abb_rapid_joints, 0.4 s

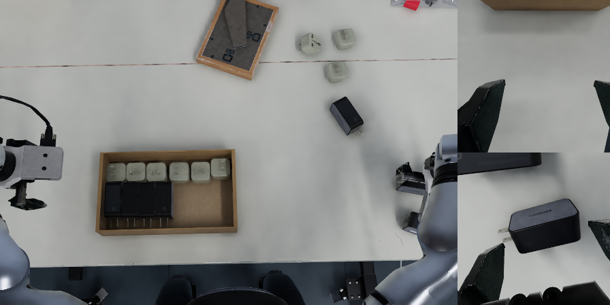R joints -91 -68 112 51 -88 -67 -33, 278 -347 51, 9 -3 -100, 21 98 -1, 79. L joints -92 80 -104 52 -40 -30 -87, 275 318 113, 1 -26 -97, -100 -1 0, 72. Camera 54 11 917, 31 -1 -95, -2 -100 0
T_ROB_R: MoveAbsJ [-90.7,-68.0,112.2,51.4,-87.7,-66.5,-32.6], vmax, fine, tool0;
T_ROB_R: g_MoveTo 79.5;
T_ROB_L: MoveAbsJ [-91.9,79.5,-104.3,52.1,-40.3,-30.3,-87.1], vmax, fine, tool0;
T_ROB_L: g_MoveTo 72.4;

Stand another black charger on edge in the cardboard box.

T_ROB_R: MoveAbsJ [-88.1,-66.1,111.6,53.7,-86.5,-64.4,-32.3], vmax, fine, tool0;
T_ROB_R: g_MoveTo 80.1;
T_ROB_L: g_MoveTo 72.0;
